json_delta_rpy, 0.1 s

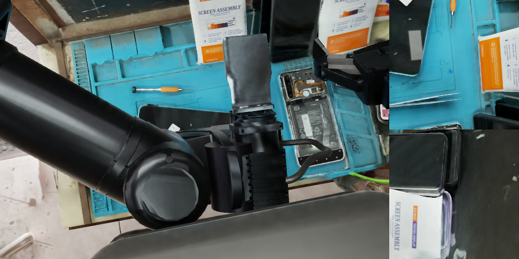R 354 -236 139, 79 10 -60, 12 -99 -1, 107. L 244 -61 103, 28 -3 -96, -10 -99 0, 24. Camera 154 15 761, 16 -3 -99, -18 -98 0

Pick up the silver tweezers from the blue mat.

{"left": {"position": {"x": 0.6, "y": -9.0, "z": -6.4}, "rotation": {"roll": 0.1, "pitch": 0.1, "yaw": 0.6}, "grip": 0.22}}
